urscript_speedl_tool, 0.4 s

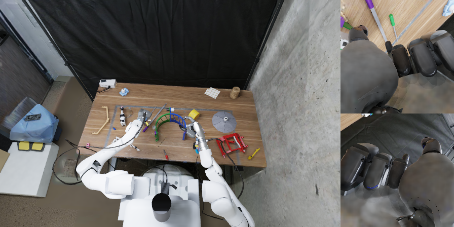R 84 1038 553, -81 36 47, -45 13 -88, 37, tips -75 -140 230, -72 -187 231, -31 -138 134, -12 -143 127, 7 -146 125. L -160 1219 660, -19 98 11, 9 -10 99, 44, tips -56 144 221, -55 199 222, -18 147 127, 0 153 117, 17 159 112. Camera 1378, 1 86 51, 100 -1 0

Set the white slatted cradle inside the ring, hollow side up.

speedl(in_tool([0.000, 0.000, 0.000, 0.00, 0.00, 0.00]), a=5) # right
rq_move(157) # right
set_thumb([0.000, 0.000, 0.000]) # right
set_index([0.000, 0.000, 0.000]) # right
set_middle([0.000, 0.000, 0.000]) # right
set_ring([0.000, 0.000, 0.000]) # right
set_little([0.000, 0.000, 0.000]) # right
speedl(in_tool([0.090, -0.096, 0.041, -0.12, 0.58, 0.24]), a=5) # left
rq_move(128) # left
set_thumb([0.000, 0.000, 0.000]) # left
set_index([0.000, 0.000, 0.000]) # left
set_middle([0.000, 0.000, 0.000]) # left
set_ring([0.000, 0.000, 0.000]) # left
set_little([0.000, 0.000, 0.000]) # left
